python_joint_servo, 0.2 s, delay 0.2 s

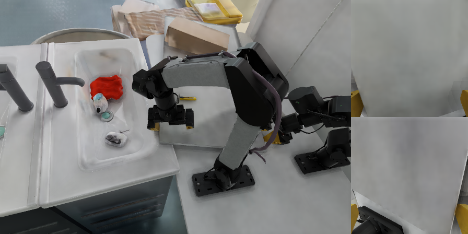R joints 50 55 18 -16 -14 70, 126 18 54, 20 61 -77, -20 -74 -64, 94. L joints 40 95 59 -64 10 55, 200 324 58, -2 -24 -97, -24 -94 24, 94. Camera -171 467 663, 55 -22 -81, -22 -97 11
right.servo_j([0.869, 0.956, 0.311, -0.272, -0.238, 1.219])
right.gripper.move(0.094)
left.servo_j([0.693, 1.662, 1.034, -1.121, 0.178, 0.958])
left.gripper.move(0.094)

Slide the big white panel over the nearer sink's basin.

right.servo_j([0.873, 0.940, 0.279, -0.269, -0.307, 1.244])
left.servo_j([0.707, 1.675, 1.063, -1.150, 0.134, 0.974])
